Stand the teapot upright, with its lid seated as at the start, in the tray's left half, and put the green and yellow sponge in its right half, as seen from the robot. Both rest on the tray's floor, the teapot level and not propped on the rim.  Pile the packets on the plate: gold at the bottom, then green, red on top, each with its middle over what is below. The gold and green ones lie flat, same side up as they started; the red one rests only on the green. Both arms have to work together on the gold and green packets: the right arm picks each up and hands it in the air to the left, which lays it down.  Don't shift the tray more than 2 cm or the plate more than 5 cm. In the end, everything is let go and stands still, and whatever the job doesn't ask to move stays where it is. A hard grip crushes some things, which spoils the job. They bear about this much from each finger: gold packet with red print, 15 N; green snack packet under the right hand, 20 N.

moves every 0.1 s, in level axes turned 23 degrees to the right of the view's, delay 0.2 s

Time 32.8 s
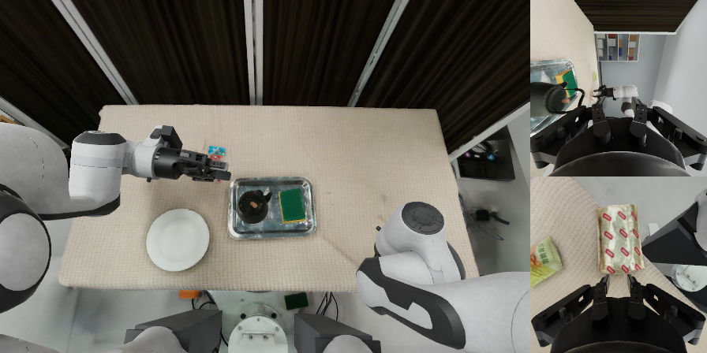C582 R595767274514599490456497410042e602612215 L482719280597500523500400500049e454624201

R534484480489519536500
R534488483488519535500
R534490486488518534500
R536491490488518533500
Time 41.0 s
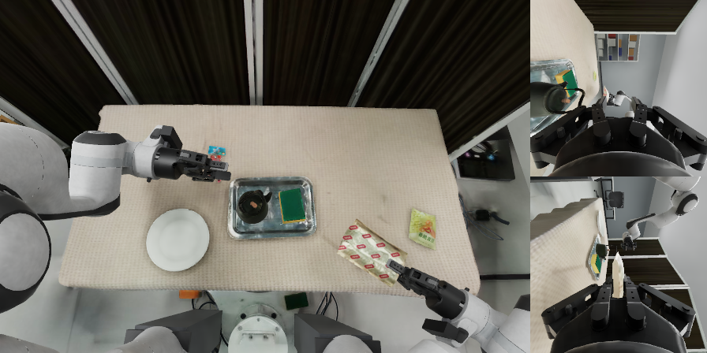C582 R588741270402500518500400501017e654637197 L482719280597500523500400500049e454624201

R429478517500486498500e488489541
R430477519500486499500e489493543
R430477520500486499500
R430476522500486499500
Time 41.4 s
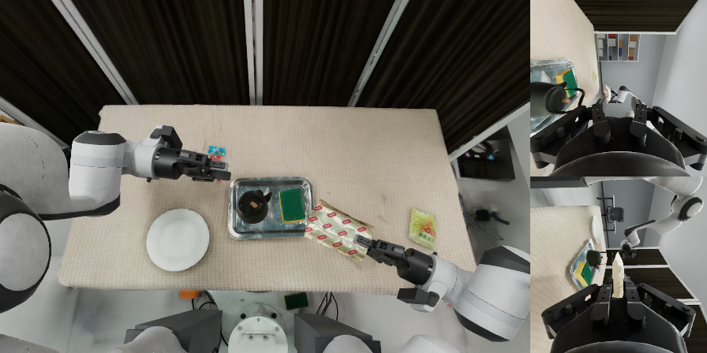C582 R565734274400501505499400500017e651634209 L482719280597500523500400500049e454624201

R429474525500486500500
R429471529500487502500
R434469532499488503500e495515552
R439468533499490505500e495518549
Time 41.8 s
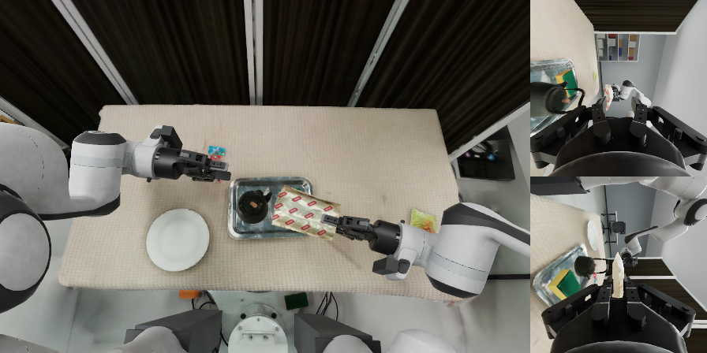C582 R545730277400504492496400500017e647632221 L482719280597500523500400500049e454624201

R451471530499493505500
R461474528499495505500
R477479523499498505500
R489482520498500505500
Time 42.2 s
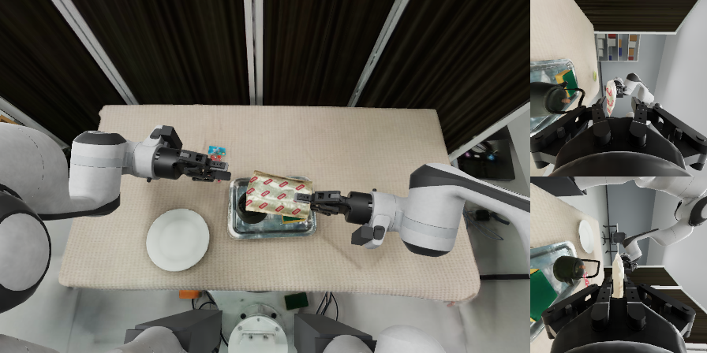C582 R526725281402505478495400499017e642633235 L482719280597500523500400500049e454624201

R496485517498501505500
R499486515498502505500
R499486514498502505500
R499487514498502505500
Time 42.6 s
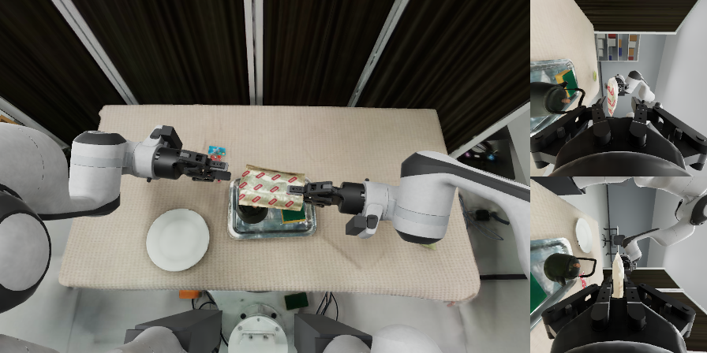C582 R520723283403505475495400498017e640634240 L482719280597500523500400500049e454624201

R499487513498502505500
R499490509499501504500
R500494504499500503500
hold
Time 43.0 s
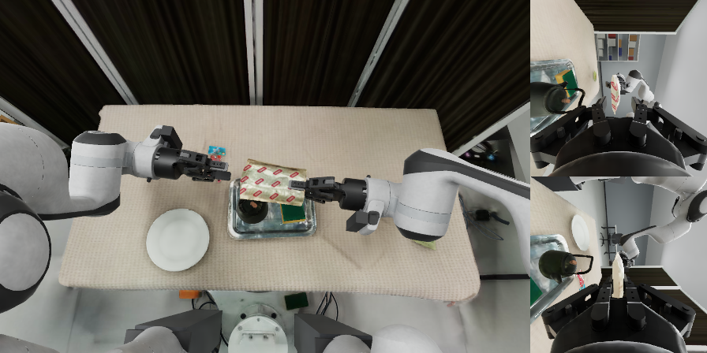C582 R520720286403502477498400500017e641636240 L482719280597500523500400500049e454624201

R501501497
R502503496
R502504496
R502504496
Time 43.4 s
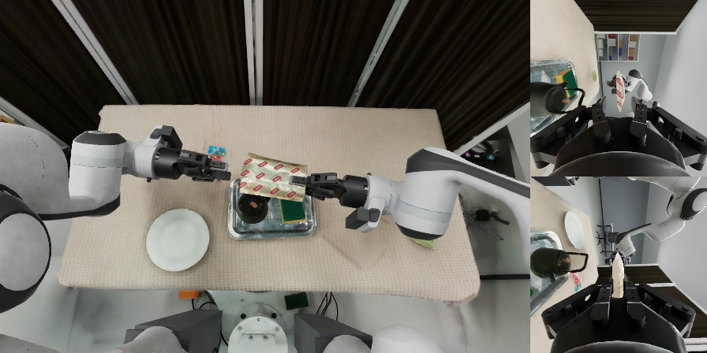C582 R520718288402499478501400501017e644638241 L482719280597500523500400500049e454624201

R501503497
R501503498
R501502498
R501502499
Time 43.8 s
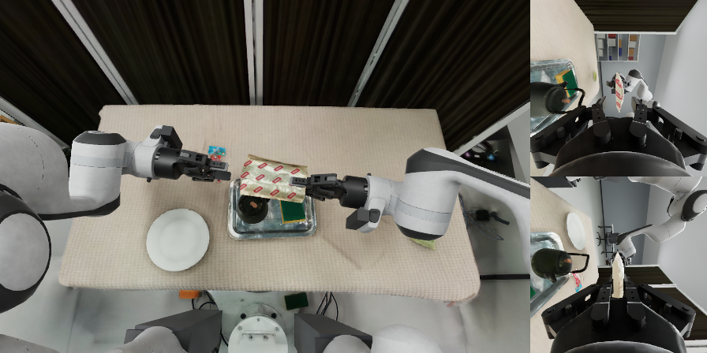C582 R520719287403499477501400501017e644638241 L482719280597500523500400500049e454624201

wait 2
L512500504
L525500508
L537500511
L546499514
L546498514
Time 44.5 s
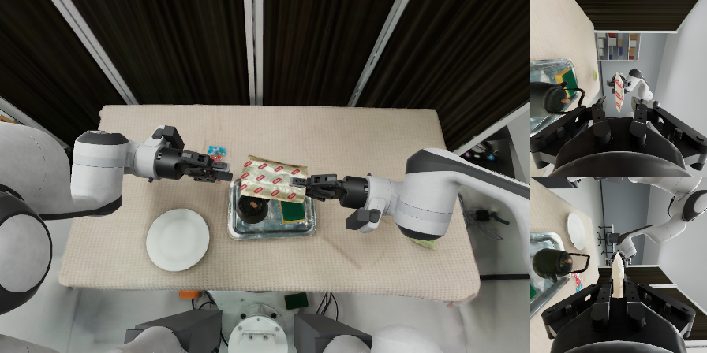C582 R520719287403500477500400501017e644638241 L484719280597501522501400500049e454624201

L543498513500497498500
L528497510500497498500
L515497507500496498500
R499499498 L505497506500496498466
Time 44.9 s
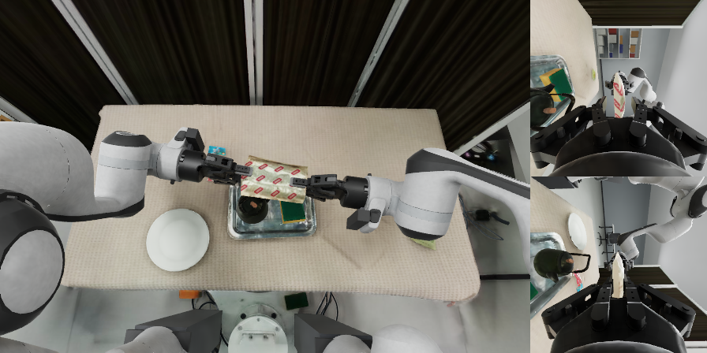C582 R520720287403500477500400500017e644638241 L498720283598502520502400500049e459623202

R499499499 L500498506500496498466
L500498506500496498469
L500498506500496498484
L501498505500497498500
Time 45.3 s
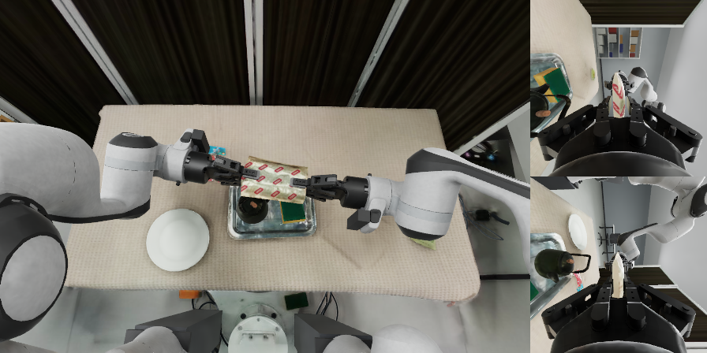C582 R521720287403500476499400500017e643638240 L500720283598501520501400500025e460623202

L501498504
L501498503
L501498502
L501498501
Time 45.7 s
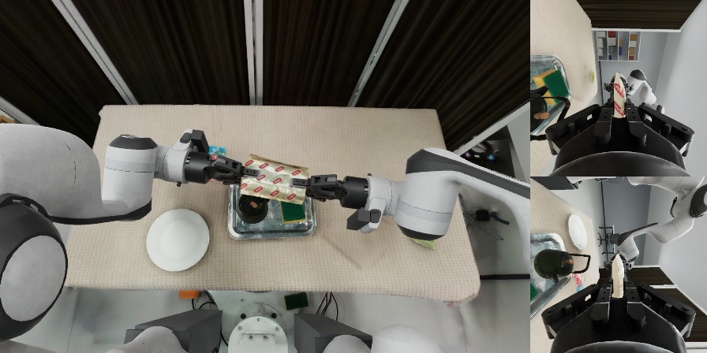C582 R520719287403500476500400500017e643638240 L500719284597500523500400501016e460623202

hold
hold
hold
R499500500500501500533
R499500500500501500533
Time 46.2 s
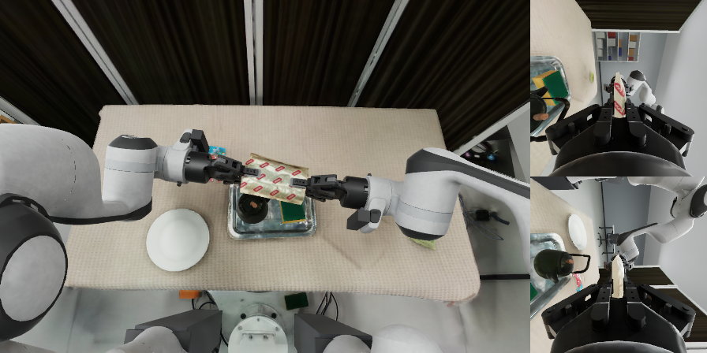C582 R520719287403500476500400500017e643638240 L500719284597500524500400501016e460623202

R499500500500501500531
R499500501500501500519
R500500502500501500507 L498501500
L497502500
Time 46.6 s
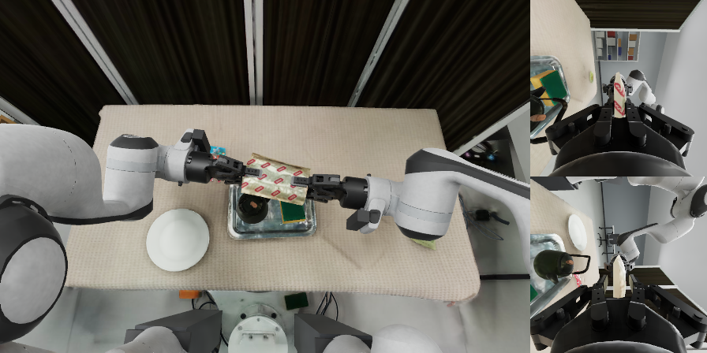C582 R520719287403500476500400500047e643638241 L501719284597500523500400500016e460623202

L497502500
L497502500
L498502500
hold
hold
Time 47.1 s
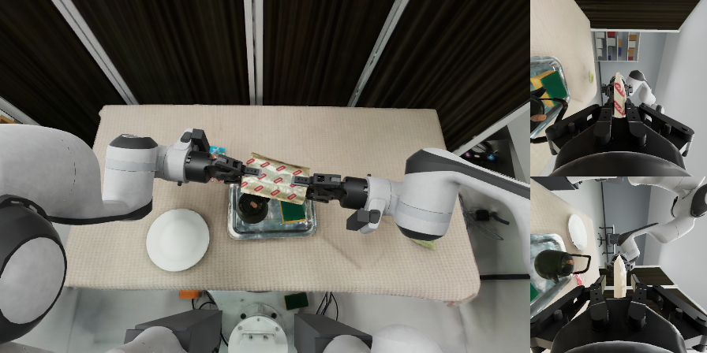C582 R520720287403501476499400500050e643638241 L500719285597500523500400500016e460623201

hold
R516499504 L485502496
R533499508 L470502492
R555501513508497499535 L451504481499501504500
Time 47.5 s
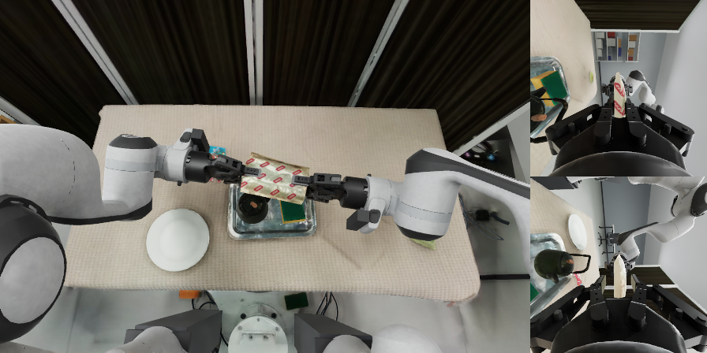C582 R520720287403500477499400501050e643637240 L500719285597500524500400500016e459623201

R572504515515492497535 L439506472498502507500
R570508515524488494533e494485482 L440510458497502514500
R561511513531485492520e488484488 L447512448495502520500
R548514508536482490508 L458512439494502527500
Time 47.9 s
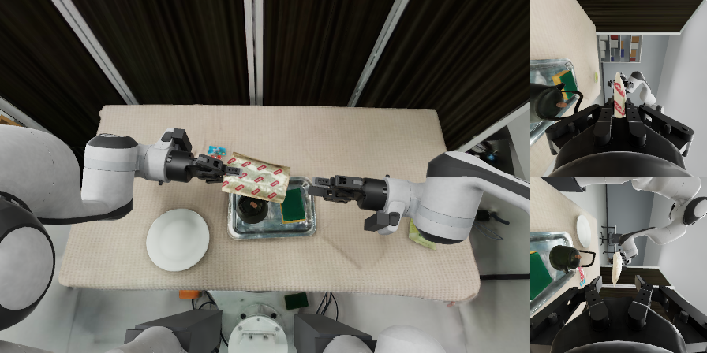C582 R533720291403503476499400492071e645636235 L487721280597504525504400502016e457622199

R540516504538480489500 L466513434493501531500
R538516503538479488500 L471512430492501533500
R539515503538479488500 L472511428491500533500
R542514504538480489500 L472513430491499532500
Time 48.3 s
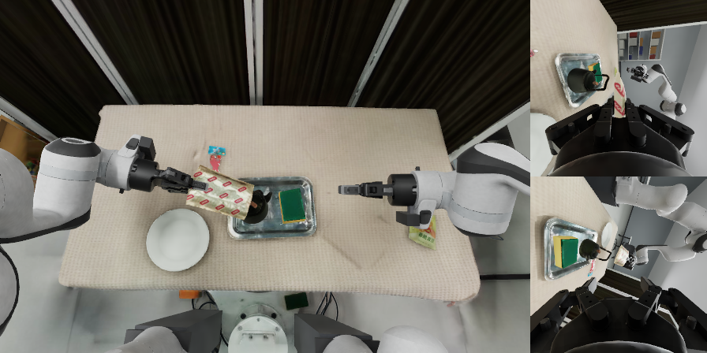C582 R547723295408520467495409458085e643633232 L470728265593529522529404506016e458618189

R544514504538480489500 L471515432492499531500
R546516505538480489500e479479480 L477520443494499526500
R546518506538480489500e480481480 L482524454495499521500
R546520507537479489500 L490531469496499513500
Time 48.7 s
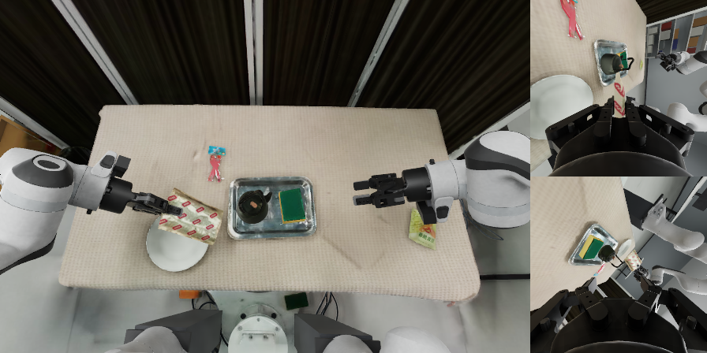C582 R557726297417542464498432427085e639629229 L461733246579558518557419513016e468612172

R546521507536477488500 L495538480496499508500
R546522506535475489500 L498541487497500505500
R546523505534474490500 L499543492498502503500
R546523505532472490500 L500533497
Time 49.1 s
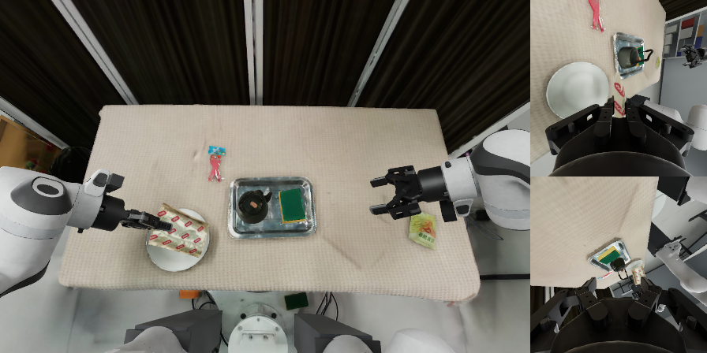C582 R566730301426559468508460409085e635625224 L457740238570569519567427516016e472611165

R546524505530470490500 L501522502
R545524505528468490500 L501513504499501500539
R544524507526466490500 L501506507500500500539
R544524507524465490500 L492512506500500501537
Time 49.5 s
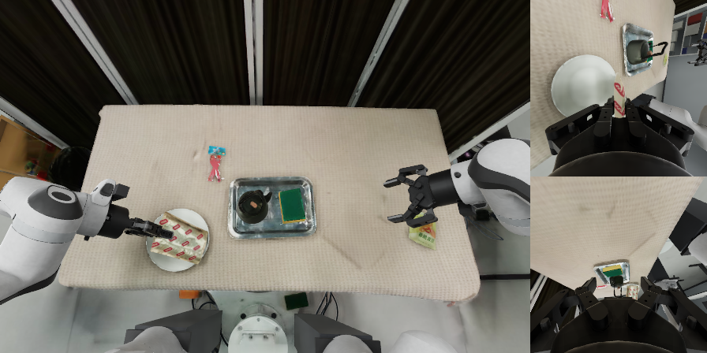C582 R580736304442577474534493406085e635623220 L457749234569570516568429517017e468612171

R545525508522464490500 L484520504500500501525
R545526508520463489500 L478529501500500500513
R545527509518462489500 L473534499
R543526510517461488500 L470537497
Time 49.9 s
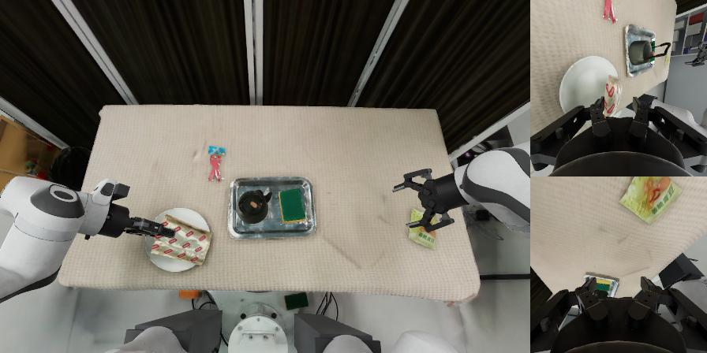C582 R591742306457587477564511424085e635624220 L455751235568571517569430516054e466613173

R543526512517461488500e495500509 L468537496
R543525513517461488500 L467529496
R544525512517461487500 L468522496
R545526510516462486500 L466510495
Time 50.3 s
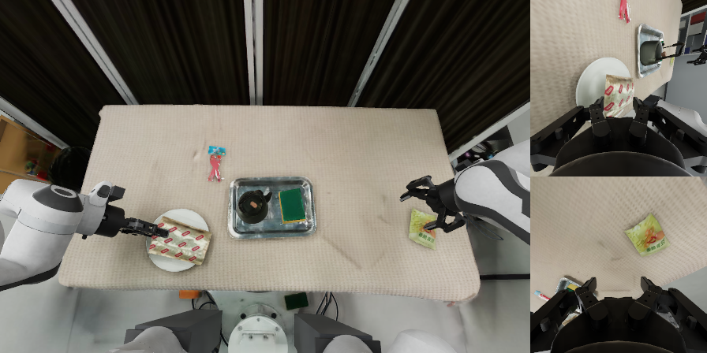C582 R602749309474595481588515455085e636624222 L448760233568571516569430516055e458616182

R544527508516462486500 L465500494
R540534507515465487500 L468482492
R536540506513468489500 L470468490
R525544502508477492500 L478461490
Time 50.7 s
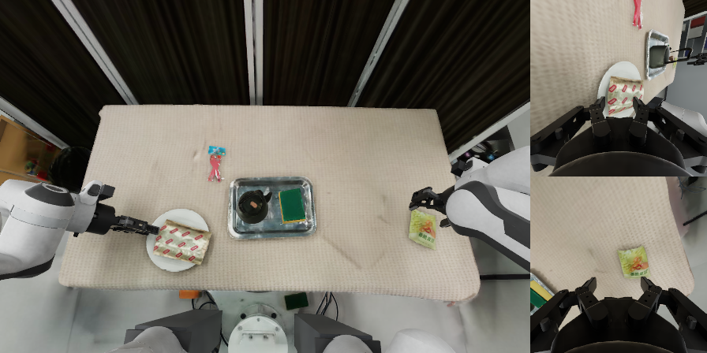C582 R613756313491599492599509493085e636625224 L439763233568571518569430517055e453618186

R514545500504486495500 L485457491
R505533501502492498500 L493466492
R499521502501496500500 L498476493
R499512504e509509508 L501487492
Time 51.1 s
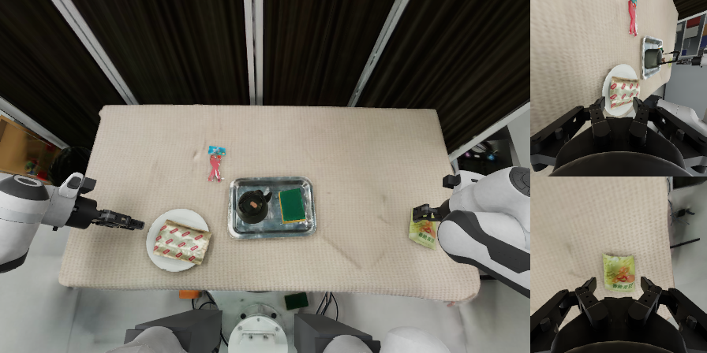C582 R621767313500600499599500514085e637627228 L432755232569570518568429516055e453617183

R501508505 L502494490497501500500
R502507505 L502497489496501500500
R503507504 L502497489496501500500
R502506504 L502496492
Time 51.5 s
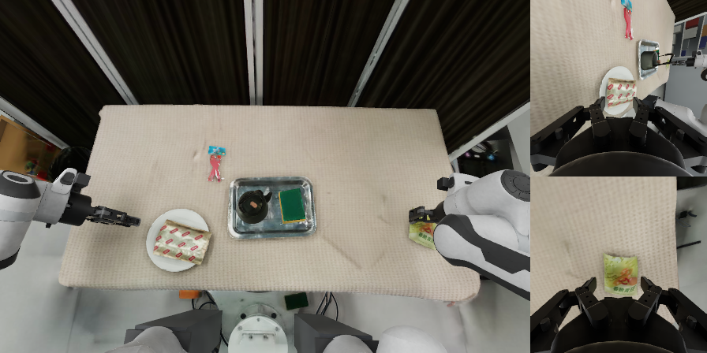C582 R620769313500600499599500516085e637628230 L431751233569570519569429515055e455616180

R500505503 L501496495
R499504502 L501496497
R499502501 L501497498
L501498499
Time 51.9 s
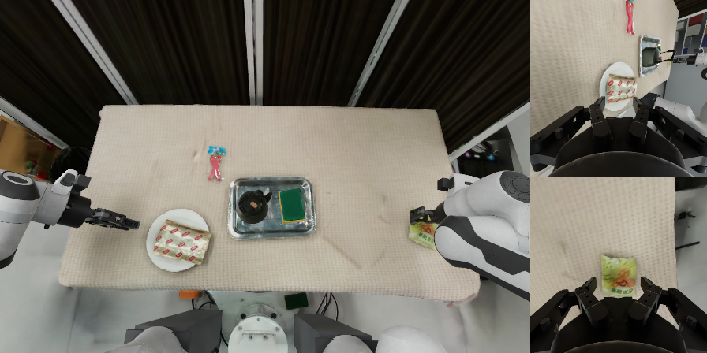C582 R621771314500600500599500517085e638629231 L431751231569571516569429517055e456616180

hold
hold
hold
hold
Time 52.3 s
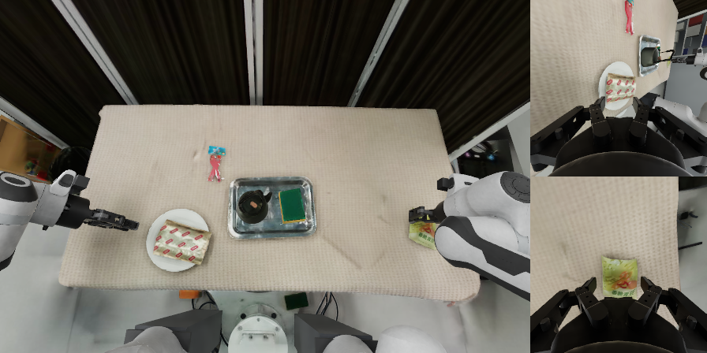C582 R621771314499600500599501517085e640630231 L432750230569571516569429517055e456615178

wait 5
R502504498500502499500
R503510497500503498500
R503514497500503499500
R501516498
R499515499
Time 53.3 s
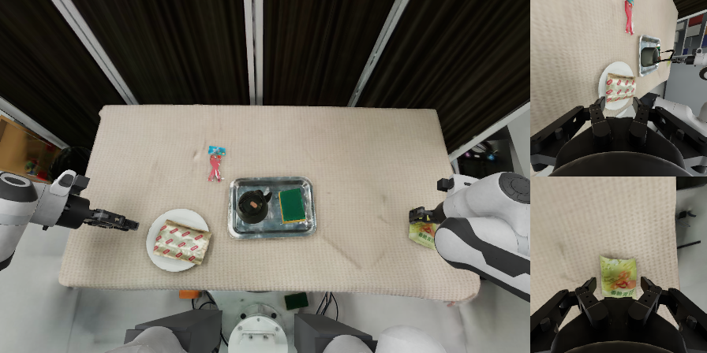C582 R621772314501600500599499515085e640630232 L432750230569571516569429517055e457615178

R497514501
R496513502
R496512503
R496511503
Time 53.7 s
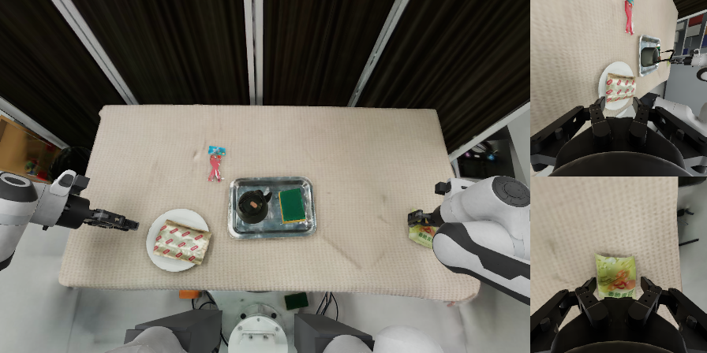C582 R622775312502600500599498514085e640631233 L432750230569571516569429517055e457615178

R497510503
R497508503
R497507504
R497506504
